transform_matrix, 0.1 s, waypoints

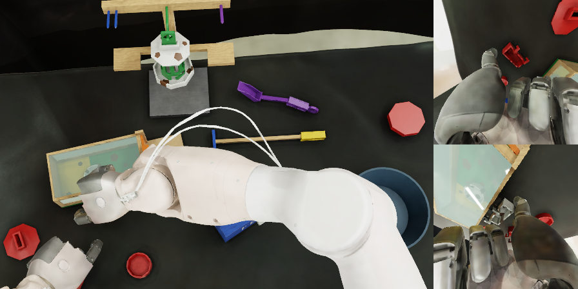R 415 196 50, 33 13 -94, 2 -99 -13, 81, tips -59 -52 201, -58 -150 200, -22 -78 97, -3 -80 91, 16 -86 80. L 286 270 57, 11 23 -97, 89 -46 -1, 94, tips -58 47 197, -60 159 196, -25 79 98, -3 80 93, 15 86 83. Camera 169 10 1055, 32 -4 -95, -12 -99 0
right matrix: 0.945 0.017 0.327 0.415 -0.028 -0.991 0.132 0.196 0.327 -0.134 -0.936 0.050; gripper: 0.081; thumb: -0.059 -0.052 0.201; index: -0.058 -0.150 0.200; middle: -0.022 -0.078 0.097; ring: -0.003 -0.080 0.091; little: 0.016 -0.086 0.080
left matrix: 0.445 0.889 0.111 0.286 0.859 -0.458 0.228 0.270 0.253 -0.006 -0.967 0.057; gripper: 0.094; thumb: -0.058 0.047 0.197; index: -0.060 0.159 0.196; middle: -0.025 0.079 0.098; ring: -0.003 0.080 0.093; little: 0.015 0.086 0.083

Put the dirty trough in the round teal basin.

right matrix: 0.945 0.020 0.325 0.414 -0.024 -0.991 0.133 0.197 0.325 -0.134 -0.936 0.048; gripper: 0.045; thumb: -0.054 -0.062 0.202; index: -0.052 -0.139 0.201
left matrix: 0.448 0.887 0.112 0.286 0.858 -0.462 0.227 0.269 0.252 -0.006 -0.968 0.057; gripper: 0.093
